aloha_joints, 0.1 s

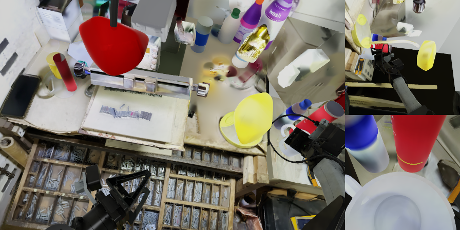R joints -17 145 110 -11 -1 2, 610 -422 14, 67 -19 -72, -32 -95 -4, 80. L joints -34 31 16 11 -3 -97, 242 73 235, 85 -53 -8, 13 6 99, 98. Camera 143 50 732, 50 2 -87, 26 -96 13
[-0.596, 0.545, 0.271, 0.192, -0.047, -1.692, 1.00, -0.304, 2.525, 1.921, -0.200, -0.020, 0.039, 0.82]

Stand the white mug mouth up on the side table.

[-0.596, 0.545, 0.271, 0.192, -0.047, -1.692, 1.00, -0.310, 2.592, 2.002, -0.200, -0.013, 0.000, 0.71]
